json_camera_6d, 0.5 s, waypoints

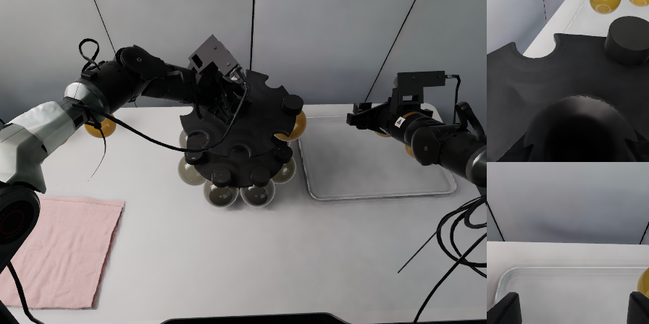R 281 -118 664, -8 -40 91, 100 -6 6, 63. L -8 -128 605, 71 1 71, 48 73 -49, 38. Camera 687, 2 -55 -84
{"right": {"position": [0.281, -0.118, 0.664], "rotation": [-0.029, -0.913, -0.407, 0.996, -0.059, 0.063], "gripper": 0.063}, "left": {"position": [-0.008, -0.128, 0.605], "rotation": [0.519, -0.684, -0.512, 0.481, 0.729, -0.487], "gripper": 0.038}}

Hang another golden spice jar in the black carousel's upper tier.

{"right": {"position": [0.336, -0.124, 0.705], "rotation": [0.034, -0.919, -0.392, 0.999, 0.041, -0.010], "gripper": 0.064}, "left": {"position": [-0.008, -0.128, 0.604], "rotation": [0.519, -0.685, -0.511, 0.481, 0.728, -0.488], "gripper": 0.036}}
